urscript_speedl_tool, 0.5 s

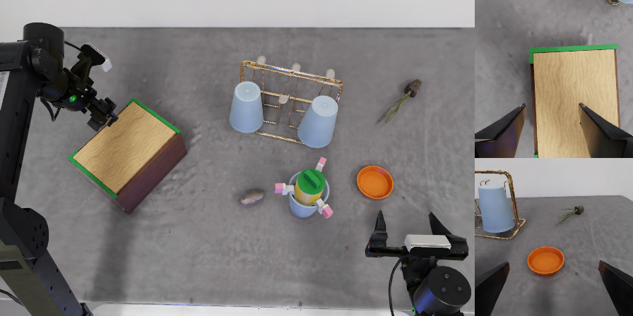R 310 744 232, 5 27 96, 100 2 -6, 94. L -292 669 443, 23 93 28, 75 1 -66, 56. Camera 864, -2 90 44, 100 3 0

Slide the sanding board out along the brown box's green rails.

speedl(in_tool([0.000, 0.000, 0.000, 0.00, 0.00, 0.00]), a=5) # right
rq_move(2) # right
speedl(in_tool([-0.028, -0.064, 0.009, 0.04, -0.03, -0.10]), a=5) # left
rq_move(104) # left
